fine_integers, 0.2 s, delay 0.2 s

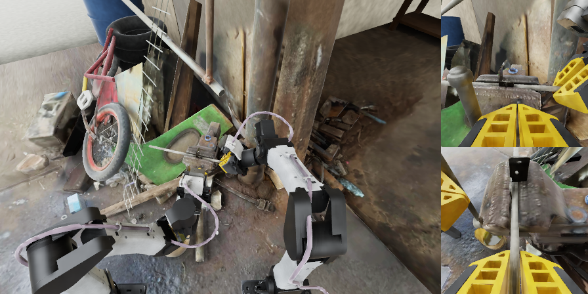R 364 -93 581, 20 80 -56, 97 -26 -2, 8. L 319 -17 597, 99 -17 1, -17 -99 0, 0. Camera -71 -66 1204, 63 -3 -77, -2 -100 1
36436,-9306,58089,-18763,-14201,-9773,800,31930,-1714,59700,21188,-1858,21470,0

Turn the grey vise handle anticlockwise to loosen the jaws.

35960,-9145,58862,-18412,-14251,-9955,0,33153,5680,58548,22320,-248,22024,0
